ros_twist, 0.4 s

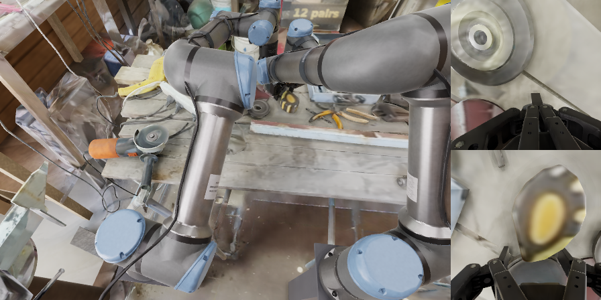R 677 -112 9, 6 4 -100, -57 82 0, 70. L 782 -39 18, -6 -4 -100, 57 -82 0, 0. Camera -111 -4 765, 54 11 -83, 12 -99 -6

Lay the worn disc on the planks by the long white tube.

right_twist: {linear: {x: 0.000, y: 0.000, z: -0.005}, angular: {x: 0.00, y: 0.00, z: 0.00}}
right_gripper: {position: 0.070}
left_twist: {linear: {x: 0.000, y: 0.000, z: -0.005}, angular: {x: 0.00, y: 0.00, z: 0.00}}
left_gripper: {position: 0.000}
